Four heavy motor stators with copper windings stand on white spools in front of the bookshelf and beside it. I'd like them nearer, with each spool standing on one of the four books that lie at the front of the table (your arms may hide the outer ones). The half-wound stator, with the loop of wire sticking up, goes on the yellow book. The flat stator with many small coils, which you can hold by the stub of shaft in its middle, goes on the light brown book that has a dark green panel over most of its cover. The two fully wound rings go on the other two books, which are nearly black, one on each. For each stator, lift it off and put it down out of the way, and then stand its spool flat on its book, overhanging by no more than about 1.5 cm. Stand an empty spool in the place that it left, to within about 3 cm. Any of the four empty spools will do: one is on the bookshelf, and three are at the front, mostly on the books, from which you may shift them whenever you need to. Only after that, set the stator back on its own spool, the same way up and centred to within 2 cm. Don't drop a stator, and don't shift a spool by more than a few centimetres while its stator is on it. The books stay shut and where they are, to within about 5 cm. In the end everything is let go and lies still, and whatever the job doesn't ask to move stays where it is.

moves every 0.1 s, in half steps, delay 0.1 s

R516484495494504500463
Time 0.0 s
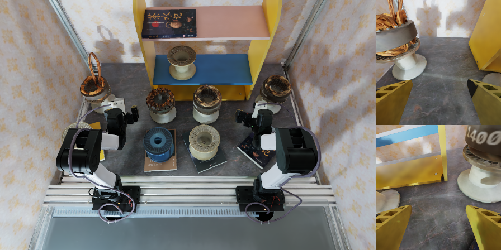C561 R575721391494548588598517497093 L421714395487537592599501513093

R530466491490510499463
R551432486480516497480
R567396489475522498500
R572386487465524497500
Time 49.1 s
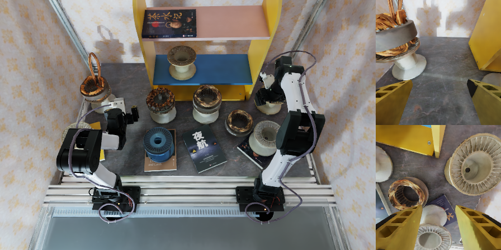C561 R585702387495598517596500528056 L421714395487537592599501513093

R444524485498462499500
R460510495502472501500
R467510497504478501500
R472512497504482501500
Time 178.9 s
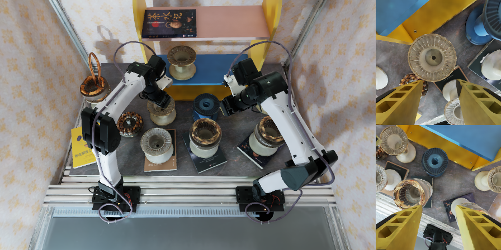C561 R542667363484592535591500542056 L466694388512597519586500448044

L408524471489470502486
L432514481494476500500
L437514487496476499500
L436518495501474498500
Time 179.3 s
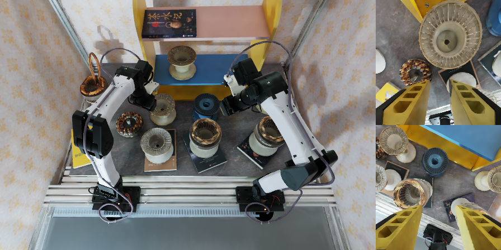C561 R542667363484592535591500542056 L454699384508599514592499460031

L422530494498468499500
L437522500500474500500
L440522503503474499500
L440524503503474499500
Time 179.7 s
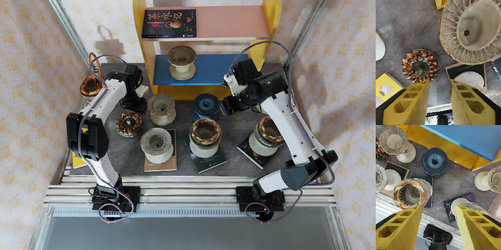C561 R542667363484592535591500542056 L443704382505599511596498473031

L434528501503472499500
L438524502503474499500
L462512506504484499500
L472510507504488499500
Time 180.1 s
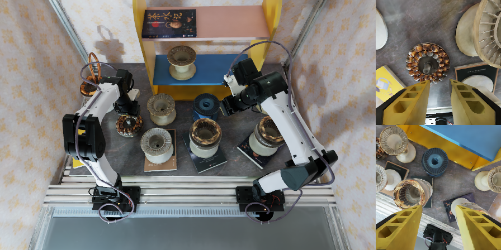C561 R542667363484592535591500542056 L433709381503599510599498486031

L475510506504488499500
L472514503502488501500
L472512503502488501500
L477508505504490501500
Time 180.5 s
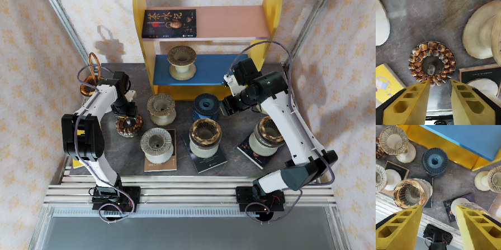C561 R542667363484592535591500542056 L431711381503599511599498490031

L478510503502490501500
L478510501502490501500
L478510503503490499500
L480508502503492499500
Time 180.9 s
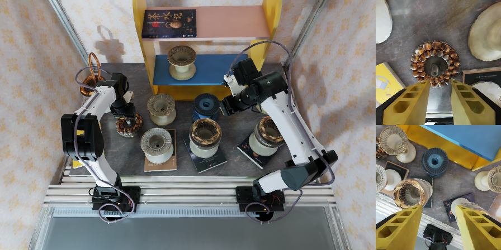C561 R542667363484592535591500542056 L428714381502599511600498493031

L484504503503494499500
L490498503
L492496504
L493496502
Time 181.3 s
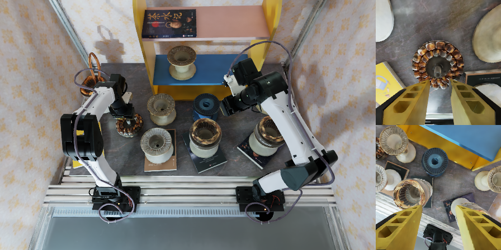C561 R542667363484592535591500542056 L427714381502599512600498495031

L493496502
L496498501
hold
hold
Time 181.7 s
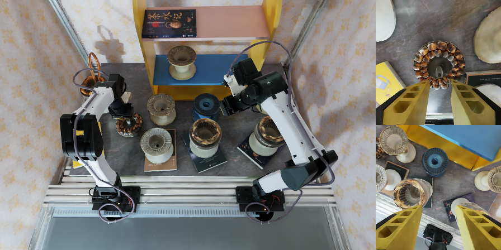C561 R542667363484592535591500542056 L426714381502599512600498496031

hold
hold
hold
L499516502
L497526503
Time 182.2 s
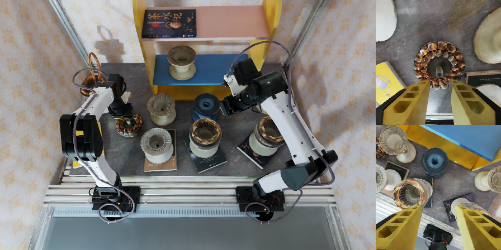C561 R542667363484592535591500542056 L426714381502599512600498496031

L497534503
L499526504
L502524507
L503524510
